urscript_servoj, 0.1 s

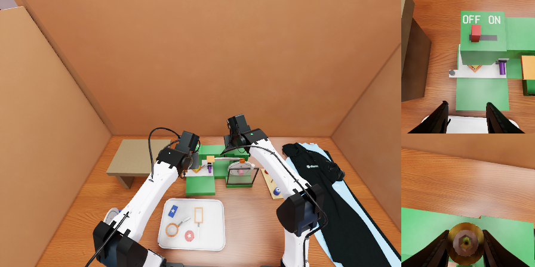R joints 24 116 117 -52 8 10, 493 -65 264, 64 11 -76, 18 -98 1, 30. L joints -22 89 88 -57 -14 -20, 371 142 271, 57 2 -82, 3 -100 0, 36. Camera -41 52 863, 70 5 -71, 3 -100 -3
servoj([0.4205, 2.0199, 2.0347, -0.9110, 0.1475, 0.1687]) # right
rq_move(170) # right
servoj([-0.3868, 1.5487, 1.5366, -0.9994, -0.2402, -0.3519]) # left
rq_move(153) # left

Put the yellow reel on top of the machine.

servoj([0.4245, 1.9722, 1.9263, -0.8117, 0.1503, 0.1720]) # right
rq_move(200) # right
rq_move(154) # left
